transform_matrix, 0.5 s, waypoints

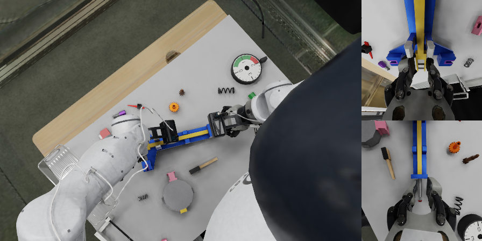R 254 -109 50, 29 60 -74, 90 -43 1, 23. L 352 114 32, 0 -1 -100, -90 43 0, 25. Camera 189 84 1082, 14 -12 -98, -63 -78 0
right matrix: 0.316 0.902 0.294 0.254 0.670 -0.432 0.604 -0.109 0.672 0.006 -0.741 0.050; gripper: 0.023
left matrix: -0.426 -0.905 -0.003 0.352 -0.905 0.426 -0.010 0.114 0.010 -0.002 -1.000 0.032; gripper: 0.025

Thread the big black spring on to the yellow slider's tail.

right matrix: 0.399 0.878 0.262 0.266 0.725 -0.478 0.497 -0.145 0.562 -0.008 -0.827 0.074; gripper: 0.041
left matrix: -0.433 -0.902 -0.009 0.352 -0.901 0.433 -0.013 0.113 0.015 0.002 -1.000 0.032; gripper: 0.000
